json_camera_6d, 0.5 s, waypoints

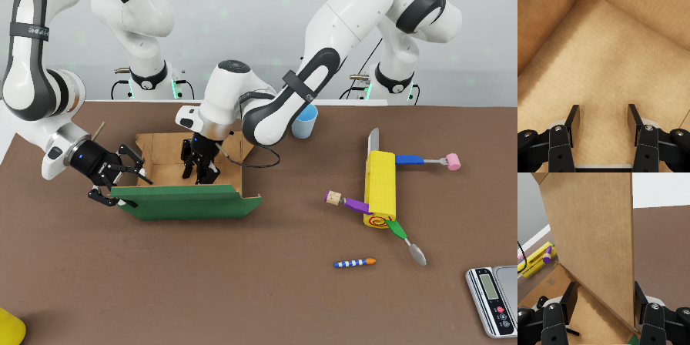R -262 47 906, 83 56 2, -56 83 -1, 60. L -177 25 1072, -37 75 54, -59 -64 49, 52. Camera 896, 0 -59 -81
{"right": {"position": [-0.262, 0.047, 0.906], "rotation": [0.019, 0.003, -1.000, -0.560, 0.829, -0.008], "gripper": 0.060}, "left": {"position": [-0.177, 0.025, 1.072], "rotation": [-0.719, 0.140, -0.681, -0.589, -0.642, 0.490], "gripper": 0.052}}

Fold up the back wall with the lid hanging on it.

{"right": {"position": [-0.254, 0.022, 0.924], "rotation": [0.026, 0.010, -1.000, -0.546, 0.838, -0.006], "gripper": 0.059}, "left": {"position": [-0.173, 0.037, 1.100], "rotation": [-0.726, 0.182, -0.663, -0.595, -0.649, 0.473], "gripper": 0.053}}
